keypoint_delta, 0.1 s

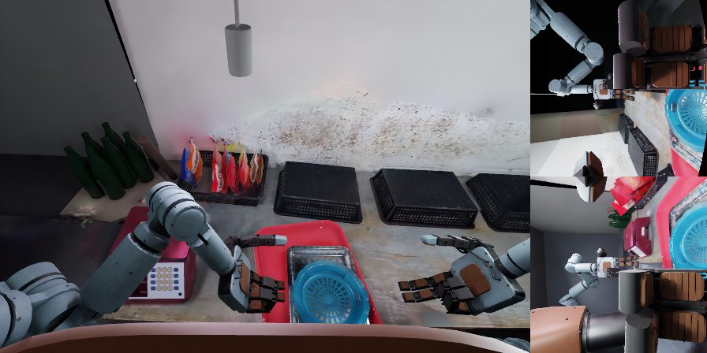R 355 550 267, -96 -22 19, 28 -85 44, 144, tips -79 -43 124, -125 -203 93, -100 -217 87, -14 -81 61, 5 -92 52. L 43 550 266, 97 -23 11, 25 89 -39, 147, tips -81 47 121, -118 210 87, -93 223 82, -12 83 62, 8 92 53. Base. Camera 918, 0 70 71, 100 0 0

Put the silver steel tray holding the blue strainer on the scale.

R500500500499504498501496502t500500500i500500500m500499499r500500500l500500500 L500500500499496502501504498t501500500i500500500m500500501r500500499l500500500 B510501500
